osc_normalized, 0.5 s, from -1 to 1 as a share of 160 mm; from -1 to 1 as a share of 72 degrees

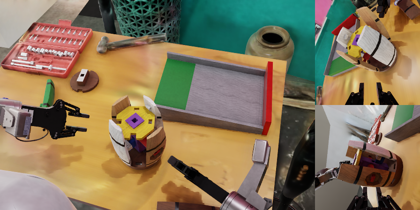R 338 -130 97, 52 85 -8, 25 -24 -94, 17. L 397 99 126, 30 -81 -50, -79 8 -61, 24. Camera 12 -202 725, 60 17 -78, 19 -98 -8

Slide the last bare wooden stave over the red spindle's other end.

[-0.004, 0.048, -0.048, 0.186, 0.173, -0.089, 0.56, -0.198, 0.082, 0.042, -0.063, 0.088, 0.154, 0.29]
